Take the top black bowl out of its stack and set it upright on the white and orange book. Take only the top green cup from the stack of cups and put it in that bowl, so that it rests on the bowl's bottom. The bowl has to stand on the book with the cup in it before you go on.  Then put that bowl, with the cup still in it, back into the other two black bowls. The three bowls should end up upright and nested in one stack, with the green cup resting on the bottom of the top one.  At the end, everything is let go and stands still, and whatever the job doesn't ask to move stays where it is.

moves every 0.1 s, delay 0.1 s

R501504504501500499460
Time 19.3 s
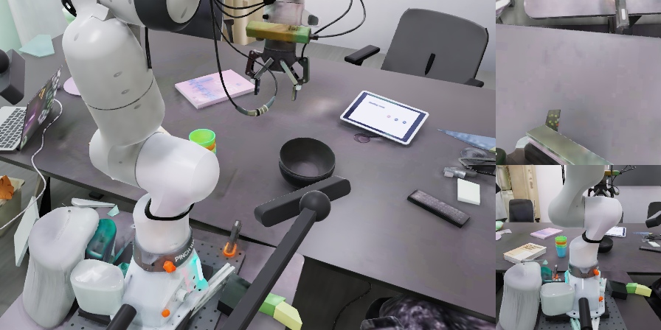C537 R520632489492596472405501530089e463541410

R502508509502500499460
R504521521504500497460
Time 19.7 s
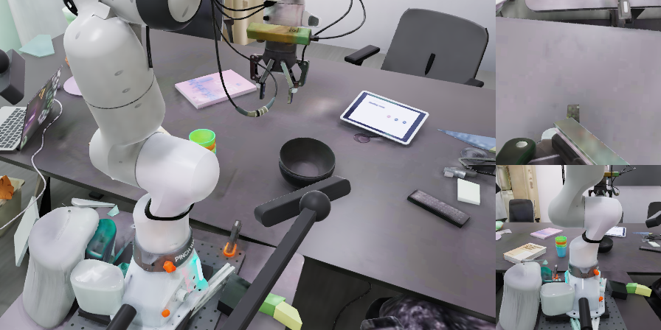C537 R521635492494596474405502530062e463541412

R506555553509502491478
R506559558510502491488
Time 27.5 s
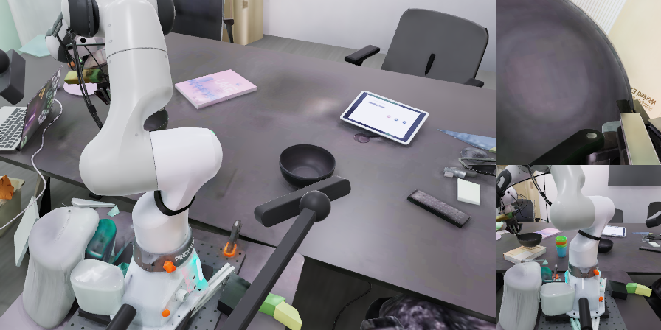C537 R400689567526596491413528541004e439576479

R484507507497500500496
R492499503497500500496
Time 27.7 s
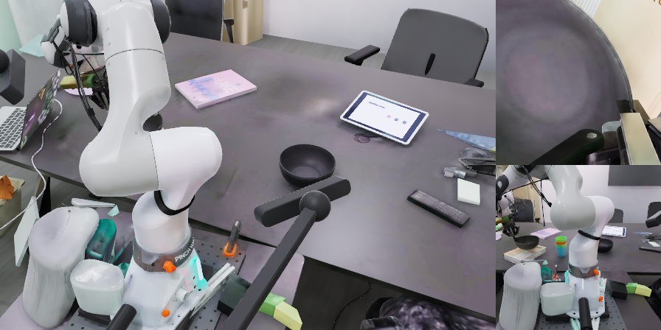C537 R395694568526596490413528541004e436581481

R497494500497500500496
R498493497497500499496
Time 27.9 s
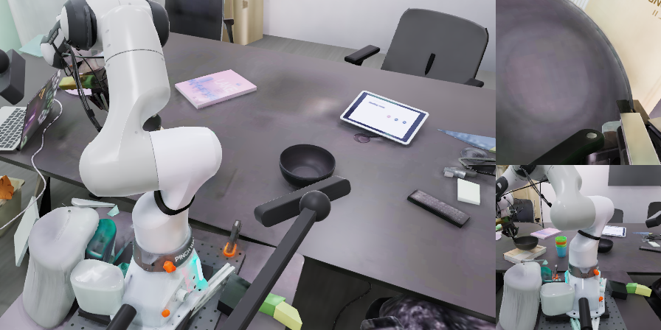C537 R394694570526596490413528542004e435583482

R498493495497500499496
R498495494496500499496
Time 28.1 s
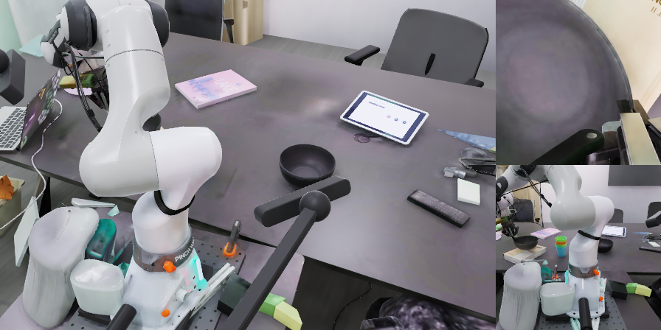C537 R395694570526596490414528542004e435583482

R498496495497499500496
R497498497
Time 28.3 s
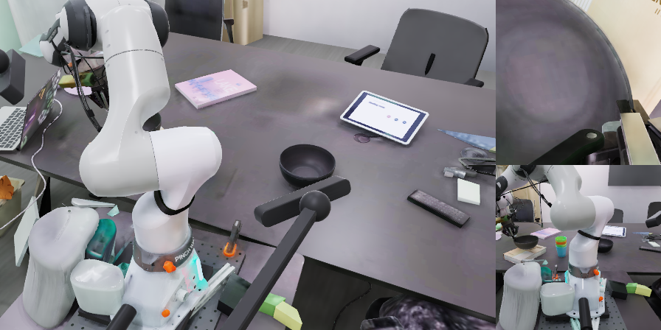C537 R395693570527596489414530542004e435583482

R497500498
R499500498
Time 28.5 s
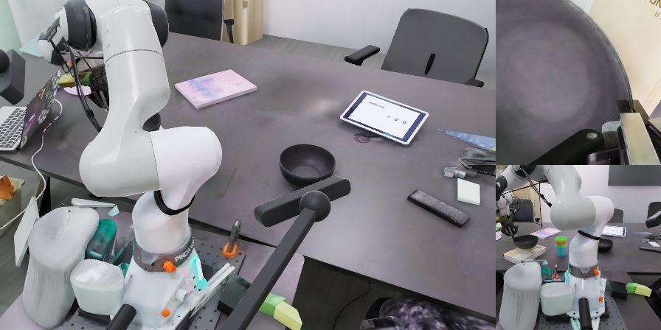C537 R394692569527595488414530542004e435584482

hold
hold
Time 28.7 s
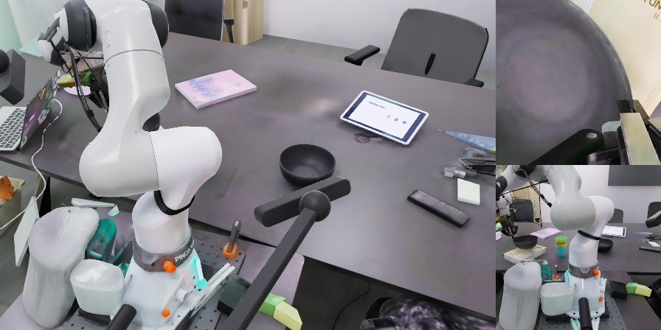C537 R394693569527595488414530541004e435584483

hold
hold
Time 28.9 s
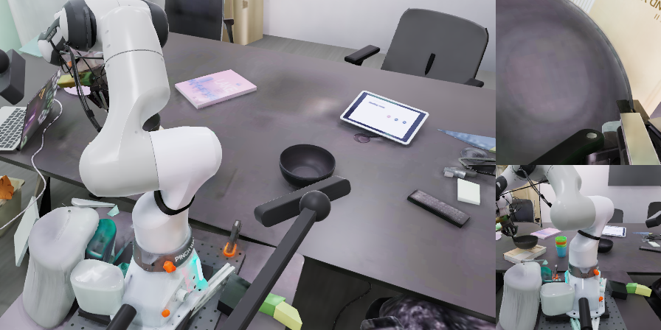C537 R394693569527595488414530541004e435584483

hold
R499505501
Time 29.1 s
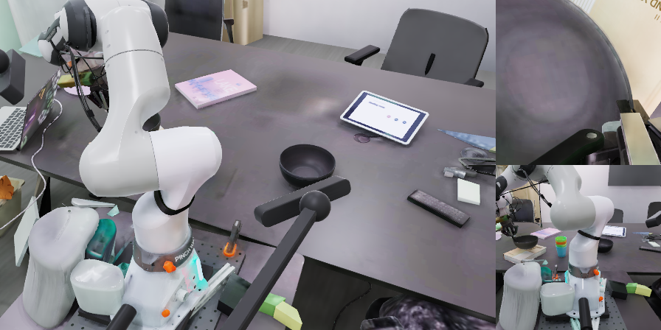C537 R394693569527595488413530540004e435584483

R498510502
R498516503
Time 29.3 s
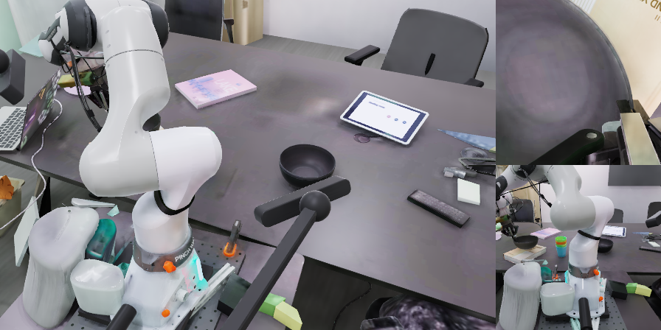C537 R394693569527595487413530540004e435584483

R497521504
R497521505
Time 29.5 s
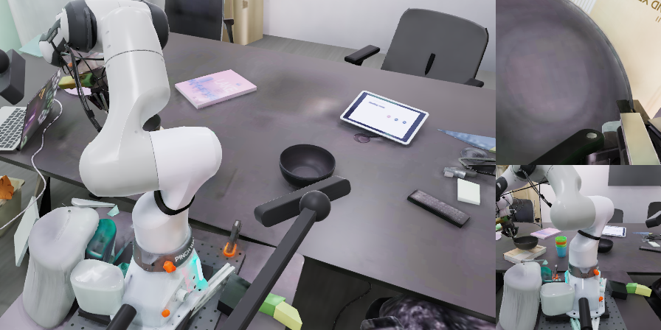C537 R394695569527595486414530540004e435585483

R497519506
R497513507
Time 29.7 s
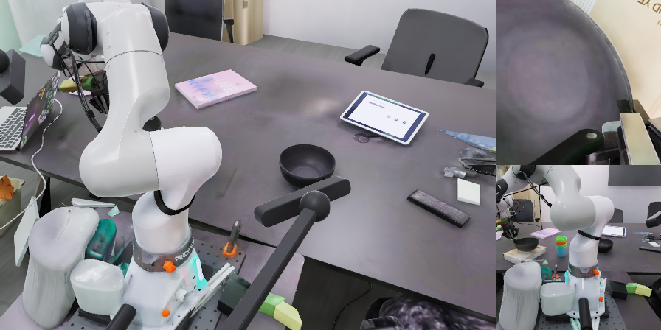C537 R394698568527595485414531540004e434587484

R497507507
R497504507503500501496
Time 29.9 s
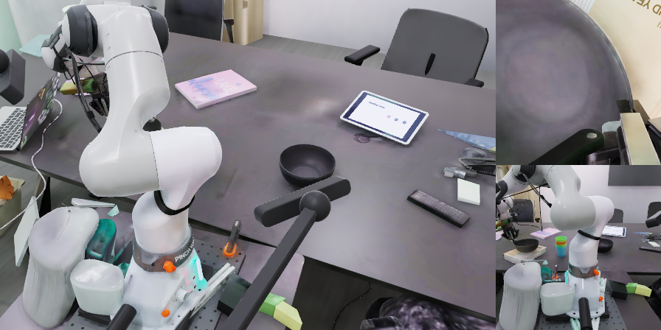C537 R394699568527595485414531540004e434588485

R497502507503500501496
R497503507503500501531
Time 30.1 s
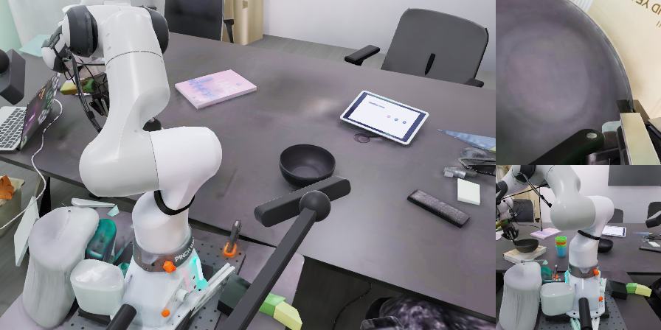C537 R394699568527595485414531540004e434588485

R497503506503500501531
R496497506503500501529
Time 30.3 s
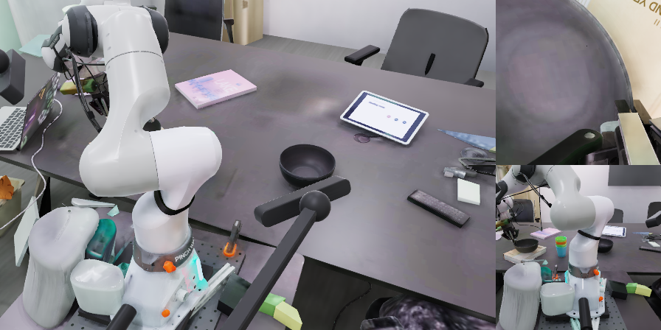C537 R394699569527595486413530540011e434588485

R495490505502500500520
R499475502502500501511
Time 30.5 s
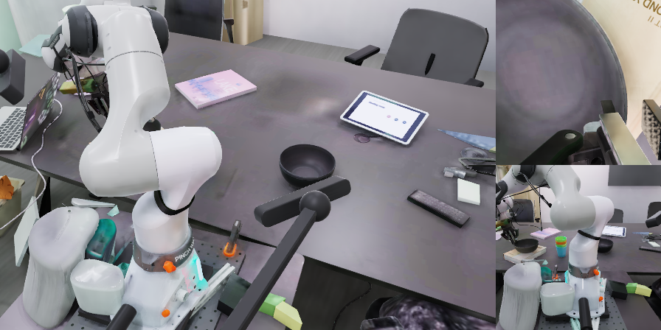C537 R393699570526596487413529540028e434588485

R502462499
R520460488502500502500
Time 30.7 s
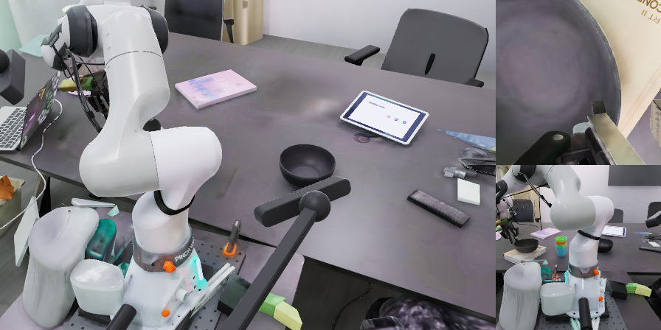C537 R393697571525596488413528541035e434587484

R537462477
R561469462500500503500
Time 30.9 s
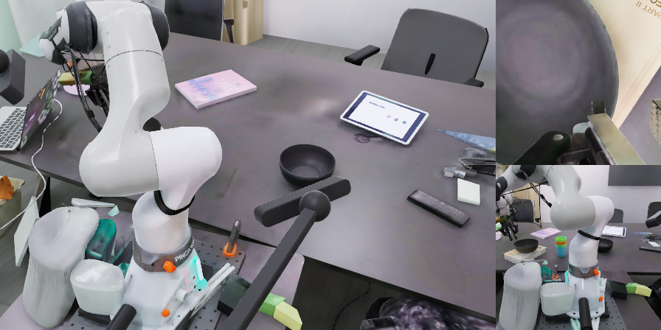C537 R394692573524597490413526541035e436584483

R577476452501500504500
R586480445501500504500
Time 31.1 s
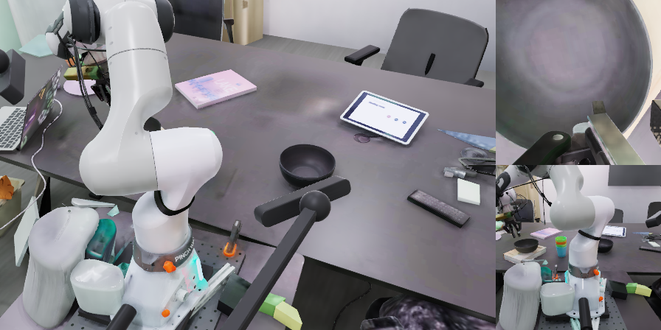C537 R401688571523597490412525542035e440577480

R588481439502500504500
R586481436502499504500
